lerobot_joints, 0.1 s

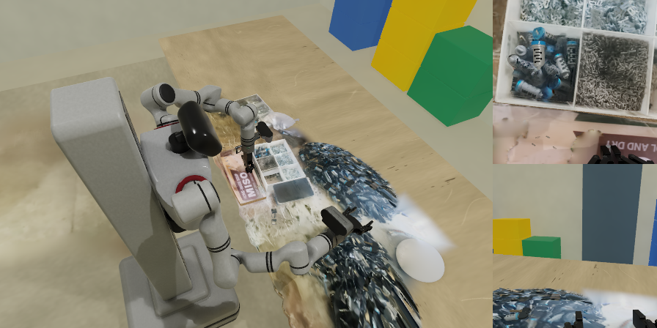R joints 8 113 -59 -87 -108 -48 124, 522 -332 175, 93 25 -25, 26 -97 1, 63. L joints -52 -99 118 96 123 103 -247, 286 122 37, 0 -1 -100, 2 -100 1, 5. Camera -59 -686 1105, 25 60 -76, 92 -39 0
{"right_j1.pos": 8.4, "right_j2.pos": 113.0, "right_j3.pos": -59.2, "right_j4.pos": -87.4, "right_j5.pos": -108.4, "right_j6.pos": -48.1, "right_j7.pos": 124.3, "right_grip.pos": 100, "left_j1.pos": -51.8, "left_j2.pos": -99.1, "left_j3.pos": 117.7, "left_j4.pos": 95.6, "left_j5.pos": 122.7, "left_j6.pos": 103.4, "left_j7.pos": -246.7, "left_grip.pos": 7}

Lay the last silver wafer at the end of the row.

{"right_j1.pos": 8.4, "right_j2.pos": 113.0, "right_j3.pos": -59.2, "right_j4.pos": -87.4, "right_j5.pos": -108.4, "right_j6.pos": -48.1, "right_j7.pos": 124.3, "right_grip.pos": 100, "left_j1.pos": -46.3, "left_j2.pos": -96.8, "left_j3.pos": 118.8, "left_j4.pos": 108.0, "left_j5.pos": 122.1, "left_j6.pos": 107.1, "left_j7.pos": -250.9, "left_grip.pos": 0}
